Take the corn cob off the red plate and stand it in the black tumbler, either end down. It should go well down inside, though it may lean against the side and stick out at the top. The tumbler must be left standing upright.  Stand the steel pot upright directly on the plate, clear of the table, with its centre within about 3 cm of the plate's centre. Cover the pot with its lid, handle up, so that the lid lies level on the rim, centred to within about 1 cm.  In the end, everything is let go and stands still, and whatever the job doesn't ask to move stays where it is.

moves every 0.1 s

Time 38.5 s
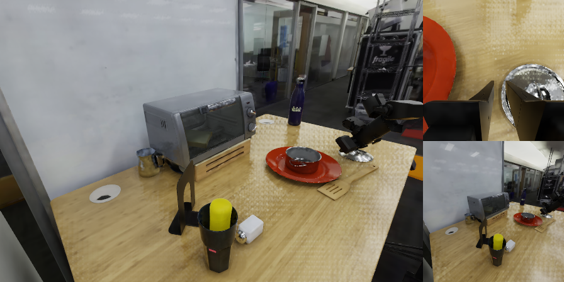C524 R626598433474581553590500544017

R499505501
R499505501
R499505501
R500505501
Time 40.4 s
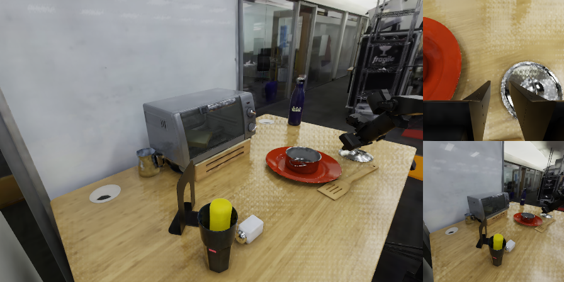C524 R627593430474581552590500544026

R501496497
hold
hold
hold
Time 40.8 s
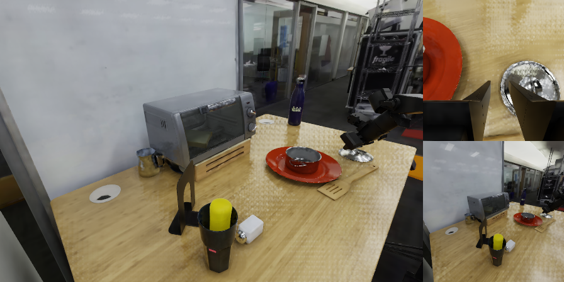C524 R628593430474581552590501544026

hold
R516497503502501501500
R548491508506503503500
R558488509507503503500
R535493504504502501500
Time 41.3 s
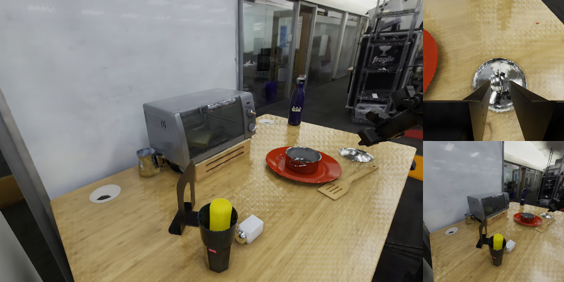C524 R644590432474577558591500541026

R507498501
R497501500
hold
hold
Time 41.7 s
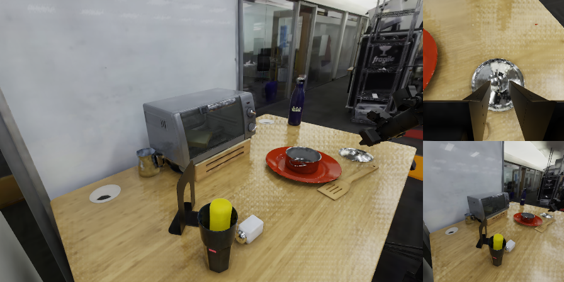C524 R644589432473577558591500541026

hold
hold
R499505502500500500491
R499508504500500500491
R498510504
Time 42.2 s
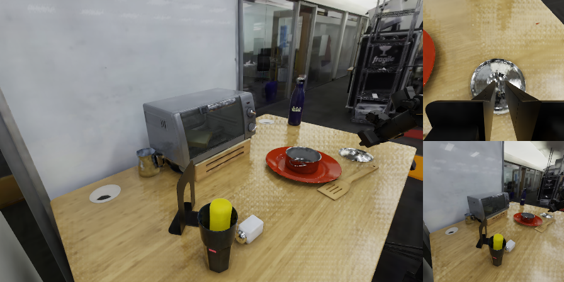C524 R643592433473577558591500542016

R498509503500500500505
R499507503
R500507503
R500507502
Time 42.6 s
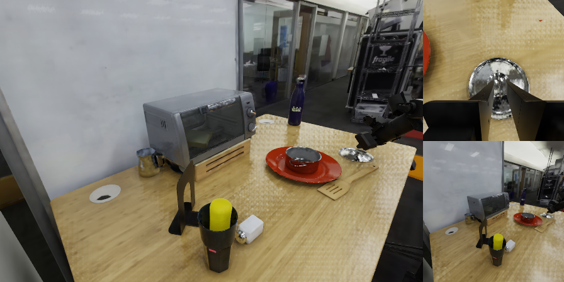C524 R643594434473577558591500542017

R500505502
R499506502
R499506502
R500504501
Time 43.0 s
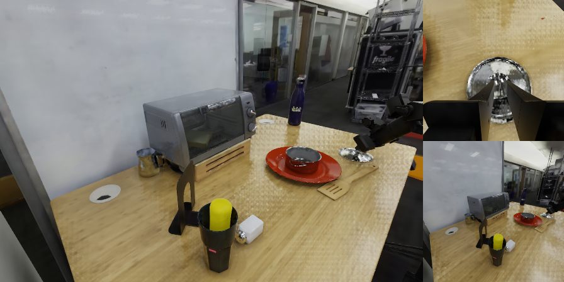C524 R642596435473577558591500542017

R501503501
R500504501
R500504501
R500505501
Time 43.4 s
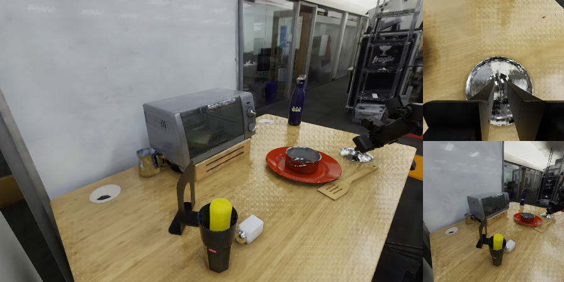C524 R642598436473576558591500542017

R500504502
R500505502
R499504501
R500503501
